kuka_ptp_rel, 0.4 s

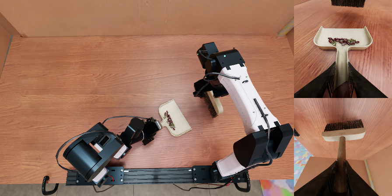R joints 14 100 94 -86 30 -86, 320 -258 221, 9 -49 -87, 99 17 1, 20. L joints -42 100 11 51 16 13, 209 3 17, 39 -71 -58, -88 -47 -2, 26. Camera 20 52 897, 36 -1 -93, -1 -100 0

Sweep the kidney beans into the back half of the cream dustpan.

R: PTP_REL {A1 0.01, A2 -0.34, A3 -0.26, A4 0.22, A5 0.12, A6 0.33}
R: GRIP(0.0)
L: GRIP(0.0)
